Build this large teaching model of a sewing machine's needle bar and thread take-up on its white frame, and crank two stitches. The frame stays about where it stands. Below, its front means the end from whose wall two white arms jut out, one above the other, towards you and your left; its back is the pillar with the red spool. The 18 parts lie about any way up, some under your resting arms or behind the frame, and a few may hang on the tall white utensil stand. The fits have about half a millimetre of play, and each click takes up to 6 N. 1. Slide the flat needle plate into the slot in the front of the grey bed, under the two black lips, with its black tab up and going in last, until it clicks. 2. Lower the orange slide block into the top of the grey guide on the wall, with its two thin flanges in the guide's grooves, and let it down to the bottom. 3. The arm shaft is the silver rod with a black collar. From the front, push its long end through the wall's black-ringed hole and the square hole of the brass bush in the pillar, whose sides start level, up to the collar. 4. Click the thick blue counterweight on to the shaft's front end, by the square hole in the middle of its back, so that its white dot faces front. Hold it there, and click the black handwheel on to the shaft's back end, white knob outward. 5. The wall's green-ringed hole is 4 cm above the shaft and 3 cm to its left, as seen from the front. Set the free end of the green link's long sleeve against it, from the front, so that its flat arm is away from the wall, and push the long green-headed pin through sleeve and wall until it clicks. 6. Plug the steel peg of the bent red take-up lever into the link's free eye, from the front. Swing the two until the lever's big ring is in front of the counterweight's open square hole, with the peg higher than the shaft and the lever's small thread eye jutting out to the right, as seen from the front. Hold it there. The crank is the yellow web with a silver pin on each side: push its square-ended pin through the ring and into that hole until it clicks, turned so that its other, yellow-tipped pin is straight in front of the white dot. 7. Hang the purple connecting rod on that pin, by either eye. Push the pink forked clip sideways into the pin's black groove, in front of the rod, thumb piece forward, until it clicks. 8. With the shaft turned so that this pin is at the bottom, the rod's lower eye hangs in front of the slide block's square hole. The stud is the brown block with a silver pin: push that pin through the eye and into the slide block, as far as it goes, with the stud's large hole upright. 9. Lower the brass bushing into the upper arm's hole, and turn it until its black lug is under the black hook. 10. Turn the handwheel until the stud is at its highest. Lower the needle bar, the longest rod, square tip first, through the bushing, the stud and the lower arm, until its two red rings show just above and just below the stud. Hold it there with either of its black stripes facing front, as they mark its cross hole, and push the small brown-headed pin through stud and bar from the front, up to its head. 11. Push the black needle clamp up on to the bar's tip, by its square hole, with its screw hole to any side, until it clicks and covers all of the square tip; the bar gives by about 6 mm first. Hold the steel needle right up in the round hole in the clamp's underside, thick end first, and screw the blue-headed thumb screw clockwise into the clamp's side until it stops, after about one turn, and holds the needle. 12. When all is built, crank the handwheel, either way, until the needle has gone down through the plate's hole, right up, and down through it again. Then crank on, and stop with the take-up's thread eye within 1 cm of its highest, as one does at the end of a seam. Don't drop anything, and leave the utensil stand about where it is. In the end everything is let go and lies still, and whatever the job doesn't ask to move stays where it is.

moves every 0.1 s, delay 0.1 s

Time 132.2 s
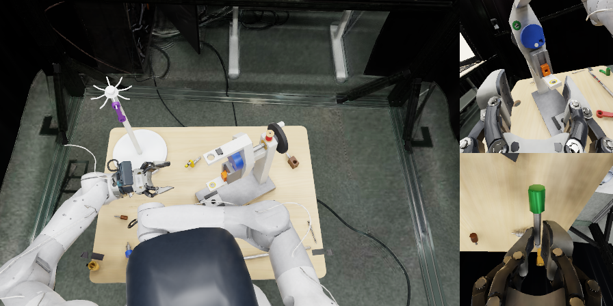C564 R443796307474596486517491402008e539731308 L465742352597476510518533407065e379734274

R525459507486507528493e580531487 L514481495518500501485
R525461504486508528493 L514481495519500501490
R526462505487509528493 L513482494519500501485
R528464507487509528493e562524462 L512482493519500501490
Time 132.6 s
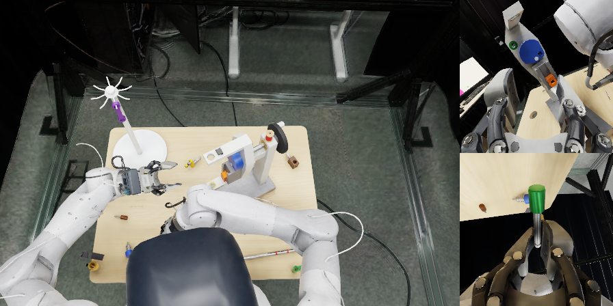C564 R452780309437573475513478403008e568740302 L471736349597476503517557419047e379733276

R529467507488510528493e554524455 L511482492519500501485
R529467507488512528493 L511482492519500501490
R530468507489512527493 L511483491518500501490
R530469508490512527493 L510483491518500501494
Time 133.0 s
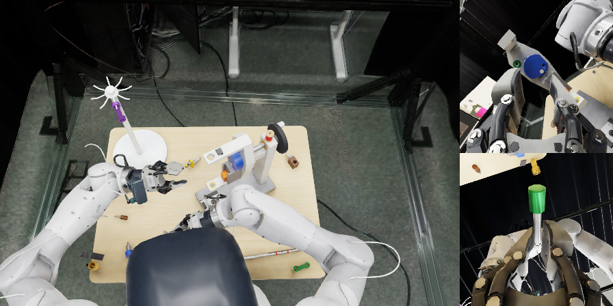C564 R463766312410537478509468406008e588746285 L475730345597478497516576437032e379733277

R531471508490512527493e530508454 L510484490519500501500
R531471507490513526493e524507456 L509484490519500501500
R531472508490514526493 L509484489519500501500
R531472507491514527493 L509484489519500501500
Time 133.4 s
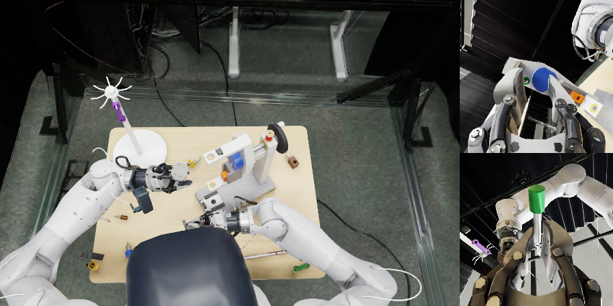C564 R474754315400502491507460409008e598748270 L479725342598480492514589457028e379732278

R531473507492515526493 L509484488519500501500
R530473507492515526493 L509485487519500501500
R530472507493515526493 L509485486519500501500
R531472507494515526493 L510486486518499501500
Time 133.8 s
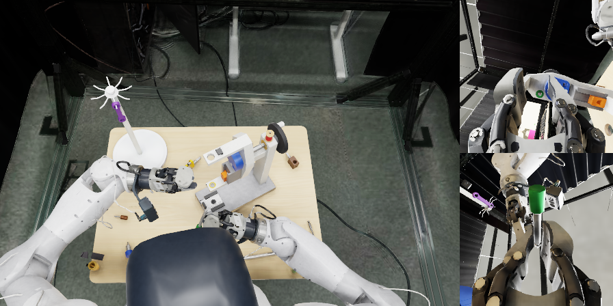C564 R486741319408464514505453412008e601750257 L483720336598485487513598482028e378730278

R531471507494515527493 L511487486518499501500
R531471507494516527493 L513487485518500501500
R532470507495517526493e488513480 L514489486516500501500
R532469508496517526493e484514483 L514490488515500501500
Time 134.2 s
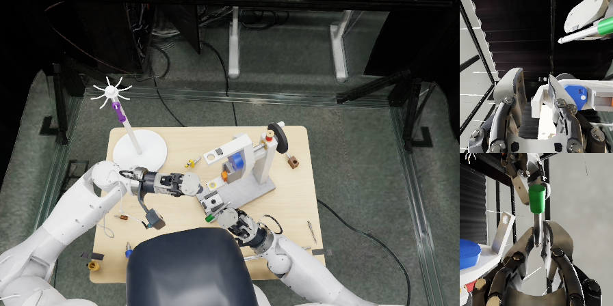C564 R501727323439431539503448414008e597756246 L488716330598491485511599510028e378729278

R531469507497516525493 L515493491512500501500
R531468507497516525493 L515494492509501500500
R527471506498514521493 L516496494505501500500
R523474505499512517493 L517497496
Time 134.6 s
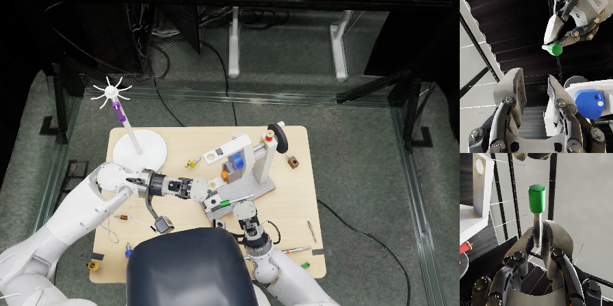C564 R514715326475418552502446416008e589761241 L494714327598494484510597523028e379729280

R513485503500506509493 L510498497
R505494500500502503493 L503499498
hold
hold
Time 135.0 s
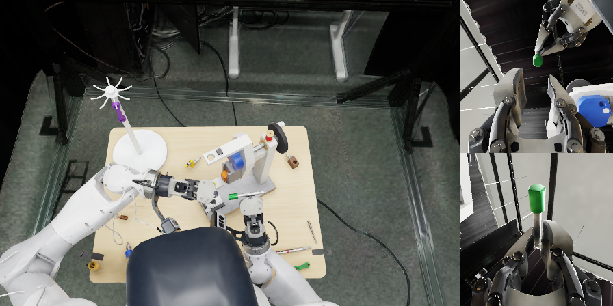C564 R517712327484417553501446416008e585764239 L497714326598494483510597523028e380730281

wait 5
L505500499500500499500
L509500498499499499500
L513501496
L513501496
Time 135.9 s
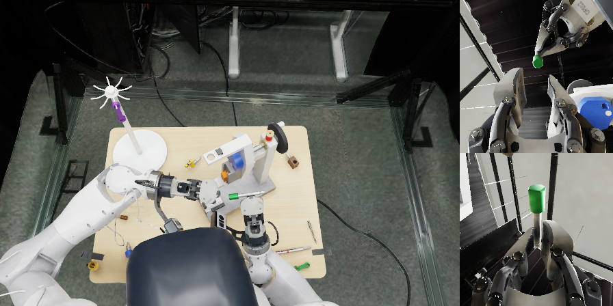C564 R517712327484417553501446416008e585764239 L499713326599493484510597523028e381731282

L512501496499500499500
L508500497
L506501498
L506501499
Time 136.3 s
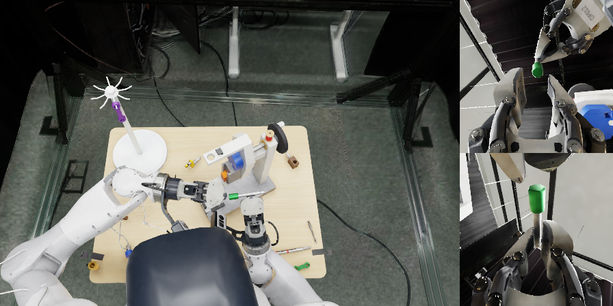C564 R517712327484417553501446416008e585764239 L503713325599492485511597523028e383732283

L507501499
L506500499
L506500499
L505500499
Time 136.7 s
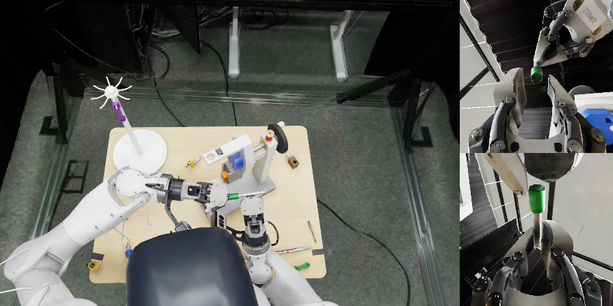C564 R517712327485417553501446416008e585764239 L505713324599492485511597522028e384733283

L503500499
hold
L501500500500500500472
L500500500500500500472
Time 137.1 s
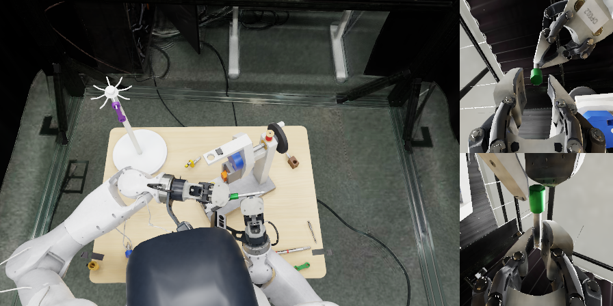C564 R517712327485417553501446416008e585764239 L506713324599492485511597522017e385733284

L500500500500500500484
L500500500500501500487
L500500500500501500487
L500500500500500500487
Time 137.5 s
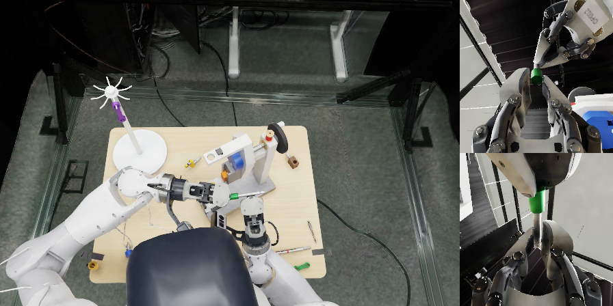C564 R517712327485417553501446416008e585764239 L506713324598492484511597522014e385733284

hold
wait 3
R499500500500500500514
R499500500500500500510
R499501500500500500507
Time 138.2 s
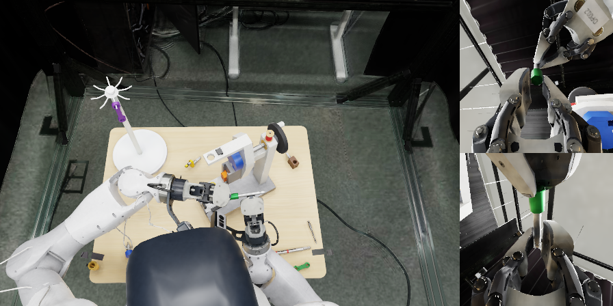C564 R517711327485417553501446416013e585764239 L506713324598492484511597522014e385733284

hold
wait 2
R501507496
R502512493
R502514493
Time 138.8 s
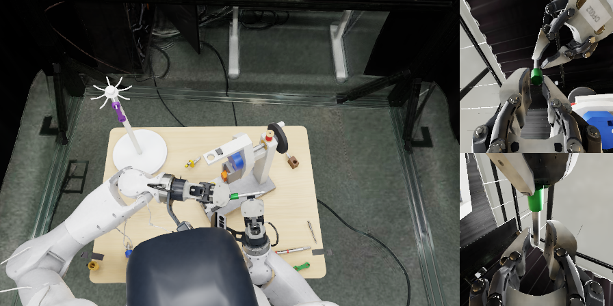C564 R518713325485416553501447415017e585764238 L506713324598492484511597522014e385733284

R501509496
R501508496
R501507495
R501508496
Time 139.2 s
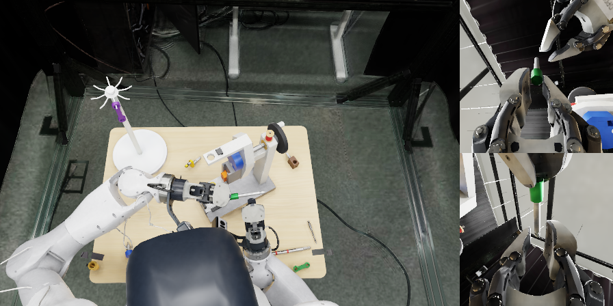C564 R518716323485416553501446416017e585764236 L506713324598492484511597522014e385733284

R500507497
R500507497
R501507496
R501506497
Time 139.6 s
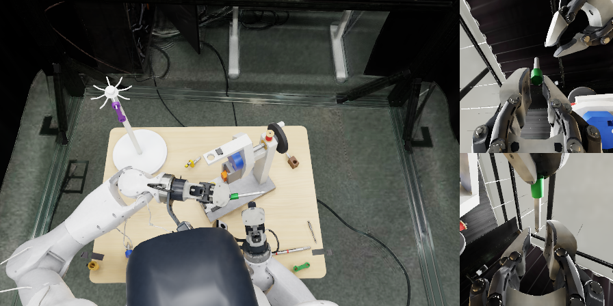C564 R519719322485416553501446416017e585763235 L506713324598492484511597522014e385733284

R500504498e505497503
R500502499e505498504
hold
hold
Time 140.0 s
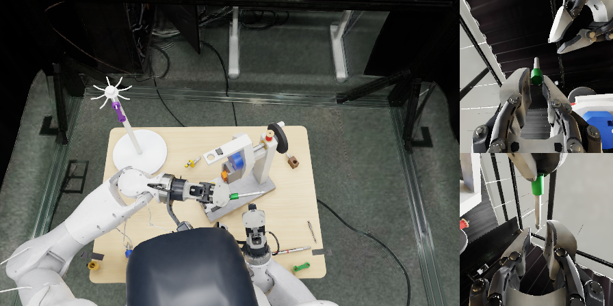C564 R519720321485417553501446416017e587762235 L506713324598492484511597522014e385733284

hold
R503506500501497495500
R507511499501495491500
R514517502502489483500
R518521504503483477500
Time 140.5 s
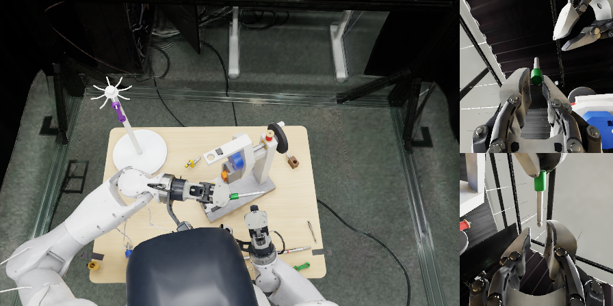C564 R521724321470419550503447415017e596755238 L506713324598492484511597522014e385733284

R522523504505484473508
R522522502507485472508e540446524
R520521500507488476509e530450525
R518518500506491479505
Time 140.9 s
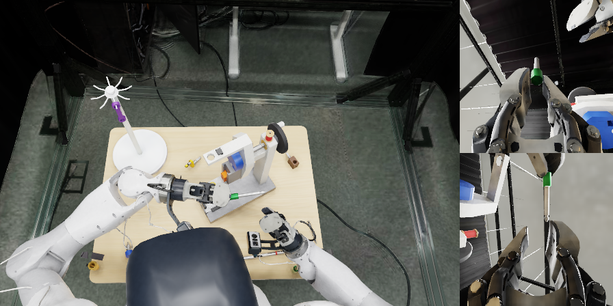C564 R529733321433433533503453412025e612736246 L506713324598492484511597522014e385733284

R513516498505493483506
R512514498505495485500
R510513497504496487506
R511512497503496488505
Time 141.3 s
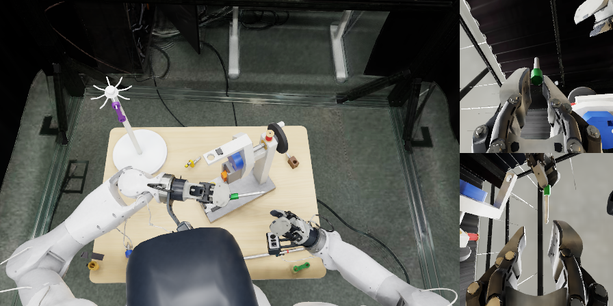C564 R534738320419446524501457410031e618722253 L506713324598492484511597522014e385733284

R510512496503496488505
R510511497503497488500
R510511497504497488500
R510511496504497488500
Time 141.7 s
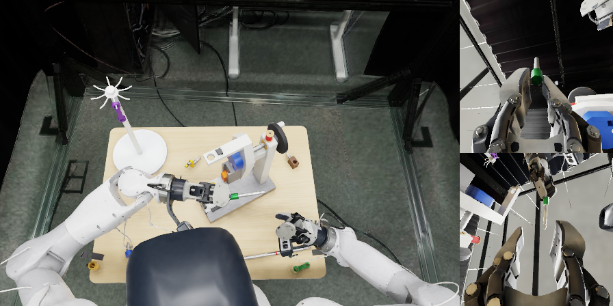C564 R538745317409462518498462408036e619714255 L506713324598492484511597522014e385733284

R511511496503497488500
R511512496503497488500
R512512496503497487500
R512512495503497487500
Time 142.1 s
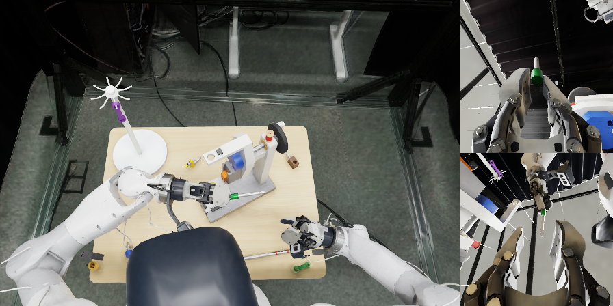C564 R541749315404474513496466406036e620710255 L506713324598492484511597522014e385733284

R513514494503497485500e501472506
R514516493503497483500e498460517
R522527488505497475500e493441526
R530536482507497468500e488433526
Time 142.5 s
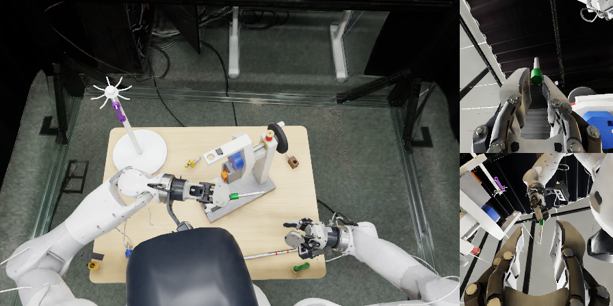C564 R544755313401490509494471405036e619701258 L506713324598492484511597522014e385733284

R533539479506497465500e484437520
R528538479505497467500
R524538479504497469500
R522538478504498470500
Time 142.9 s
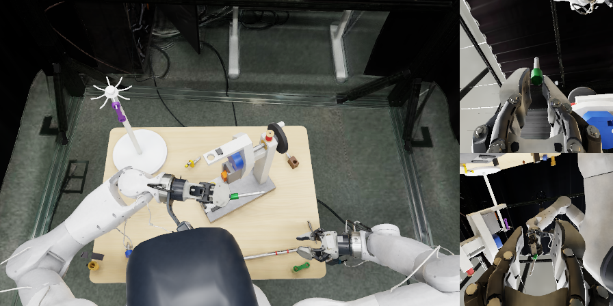C564 R556771305407536506488484402036e614679266 L506713324598492484511597522014e385733284

R520538478503498470500
R518537478503499470500e479471514
R513534480502499473500e480478517
R508534478500498475500
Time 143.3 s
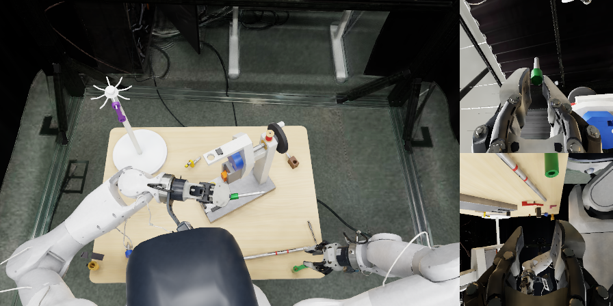C564 R565788298432573508485496401036e607667269 L506713324598492484511597522014e385733284

R499530485500498482500
R491525491500498488500
R491514496500499495500
R494504497
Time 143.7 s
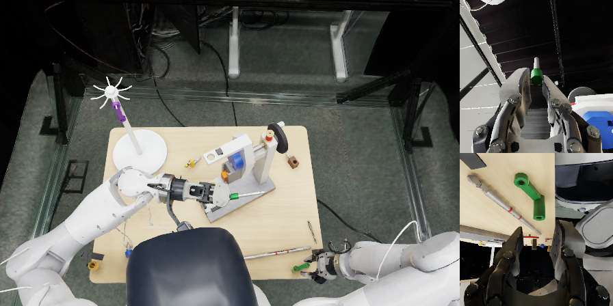C564 R566799294451587507486500401036e605666273 L506713324598492484511597522014e385733284

Re497500505
Re497499505
hold
hold
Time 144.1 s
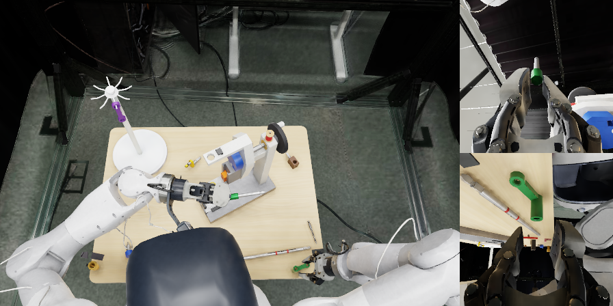C564 R565800293451587507486500401036e605667275 L506713324598492484511597522014e385733284

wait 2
R498504501
R496508501500501500500
R493513501499503500500
R492515501
